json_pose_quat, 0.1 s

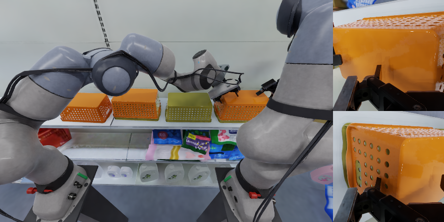R 422 -583 138, -2 65 -76, -4 76 65, 88. L 420 -411 132, 1 -63 -77, 4 77 -63, 88. Camera -210 -63 643, 72 2 -69, 2 -100 -1
{"right": {"position": [0.422, -0.583, 0.138], "rotation": [0.003, 0.021, -0.938, -0.345], "gripper": 0.088}, "left": {"position": [0.420, -0.411, 0.132], "rotation": [0.009, 0.016, 0.941, -0.337], "gripper": 0.088}}

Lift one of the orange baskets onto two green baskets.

{"right": {"position": [0.419, -0.567, 0.136], "rotation": [-0.008, 0.016, -0.940, -0.341]}, "left": {"position": [0.418, -0.427, 0.132], "rotation": [0.011, 0.018, 0.940, -0.340]}}
